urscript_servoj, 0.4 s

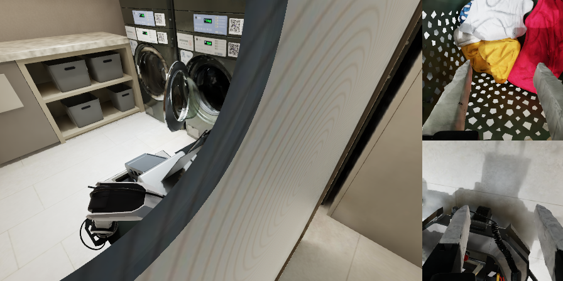R joints 49 95 -51 8 -20 31, 270 -106 458, 23 22 -95, 14 -97 -19, 60. L joints 68 130 -17 -28 -13 -70, -1 522 324, -30 5 -95, 65 75 -16, 61. Camera 537 -355 1182, -56 59 -59, 72 69 0
servoj([0.8465, 1.6515, -0.8983, 0.1443, -0.3497, 0.5418]) # right
rq_move(104) # right
servoj([1.1928, 2.2685, -0.2968, -0.4892, -0.2221, -1.2214]) # left
rq_move(101) # left

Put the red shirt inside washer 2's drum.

rq_move(103) # right
servoj([1.0247, 2.3711, -0.2864, -0.7123, -0.2803, -1.2855]) # left
rq_move(105) # left
